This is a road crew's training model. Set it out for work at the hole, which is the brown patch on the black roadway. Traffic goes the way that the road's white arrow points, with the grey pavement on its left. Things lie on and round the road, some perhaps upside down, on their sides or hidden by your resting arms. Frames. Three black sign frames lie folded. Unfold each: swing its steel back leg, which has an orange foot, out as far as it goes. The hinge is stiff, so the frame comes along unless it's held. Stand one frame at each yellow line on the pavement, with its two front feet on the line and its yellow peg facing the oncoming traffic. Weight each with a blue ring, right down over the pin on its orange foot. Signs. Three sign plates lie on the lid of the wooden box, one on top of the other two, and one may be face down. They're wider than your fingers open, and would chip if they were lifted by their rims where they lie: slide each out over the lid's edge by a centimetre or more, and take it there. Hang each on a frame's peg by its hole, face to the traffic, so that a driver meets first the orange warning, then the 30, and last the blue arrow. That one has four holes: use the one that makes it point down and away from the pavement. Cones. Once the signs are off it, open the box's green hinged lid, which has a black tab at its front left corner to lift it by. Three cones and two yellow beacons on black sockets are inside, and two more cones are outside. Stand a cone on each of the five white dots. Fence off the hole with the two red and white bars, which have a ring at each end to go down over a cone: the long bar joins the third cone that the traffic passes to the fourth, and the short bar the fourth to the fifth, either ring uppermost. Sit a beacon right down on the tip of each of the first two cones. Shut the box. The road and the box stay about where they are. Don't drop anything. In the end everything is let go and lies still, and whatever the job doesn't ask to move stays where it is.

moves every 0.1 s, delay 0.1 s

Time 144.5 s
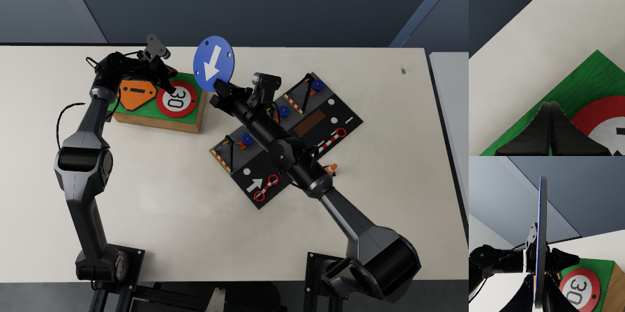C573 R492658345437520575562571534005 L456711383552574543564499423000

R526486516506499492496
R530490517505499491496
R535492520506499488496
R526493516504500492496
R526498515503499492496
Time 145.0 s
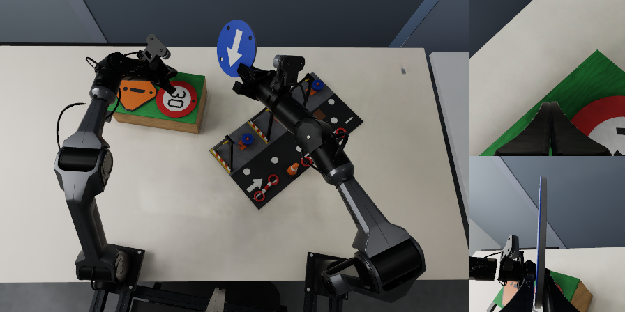C573 R506655353439524576571558539005 L456711383552574543564499423000

R529503516502498490496
R535506519502498488496
R526503515502499492496
R525507513501498492496
R527511513500497491496
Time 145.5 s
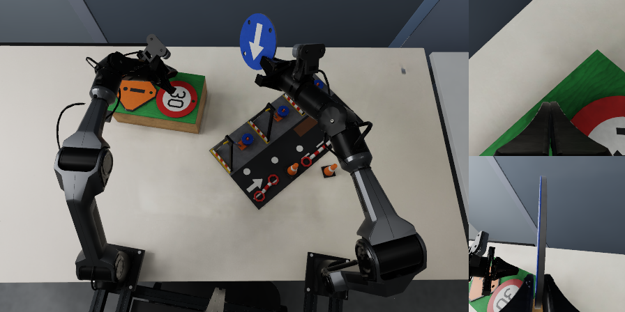C573 R520657360442531575579545542005 L456711383552574543564499423000

R532515514500496490496
R525510511500498493496
R523513509500497495496
R524517508499496495496
R527523508498495494496
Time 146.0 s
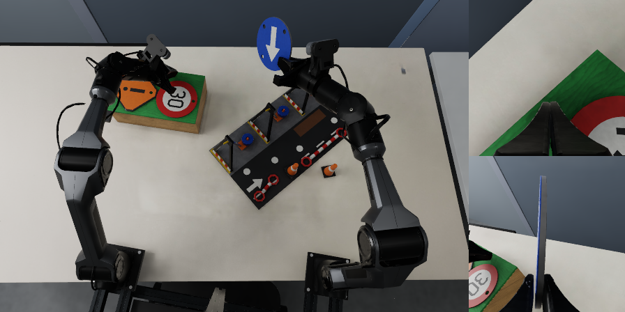C573 R531664364443539572582536545005 L456711383552574543564499423000

R521517507498496495496
R518519505498496497496
R518522503498495497496
R521529503497494497496
R516524502497495498496
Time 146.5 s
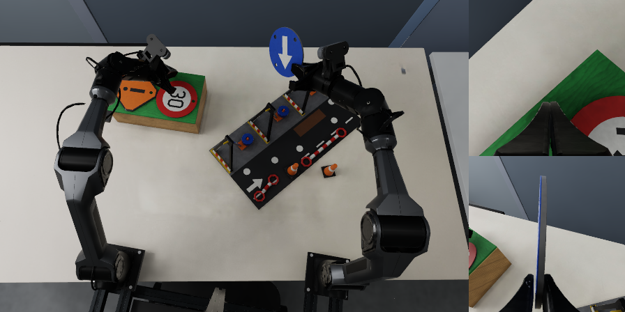C573 R541675366442546567581531549005 L456711383552574543564499423000

R513528499496495500496
R512532496495495501496
R514537495494494501496
R510530496495495501496
R508530493495495503496
